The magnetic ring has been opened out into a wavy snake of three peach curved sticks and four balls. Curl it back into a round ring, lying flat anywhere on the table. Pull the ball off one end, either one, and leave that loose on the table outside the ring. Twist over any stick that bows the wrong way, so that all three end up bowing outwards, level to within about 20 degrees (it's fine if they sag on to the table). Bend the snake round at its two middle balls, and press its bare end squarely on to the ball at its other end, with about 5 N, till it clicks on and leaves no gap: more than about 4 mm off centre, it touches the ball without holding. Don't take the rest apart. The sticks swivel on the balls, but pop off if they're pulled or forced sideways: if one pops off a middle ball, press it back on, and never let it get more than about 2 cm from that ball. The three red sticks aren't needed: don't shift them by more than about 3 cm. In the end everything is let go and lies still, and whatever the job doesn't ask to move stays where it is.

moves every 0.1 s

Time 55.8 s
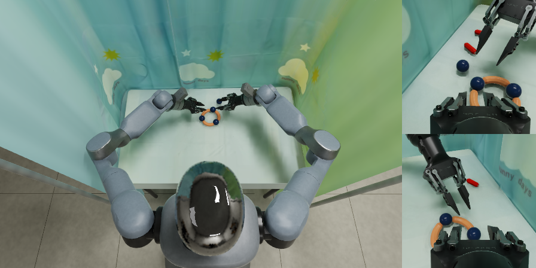C566 R521783421428566522530501595047e613710326 L505791420566570527538500407030e406717327

hold
hold
hold
hold
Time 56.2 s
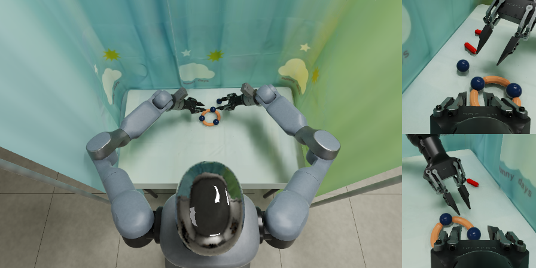C566 R521783421428566522530501595047e613710326 L505791420566571527538500407030e406717327

hold
hold
hold
hold
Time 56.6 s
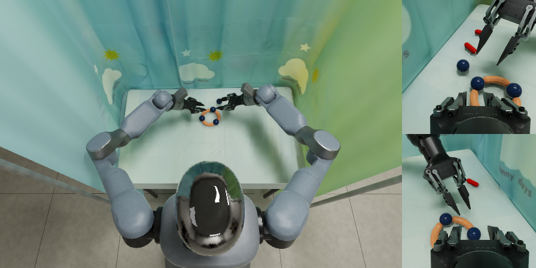C566 R521783421428566522530501595047e613710326 L505791420566571527538500408030e406717327

done
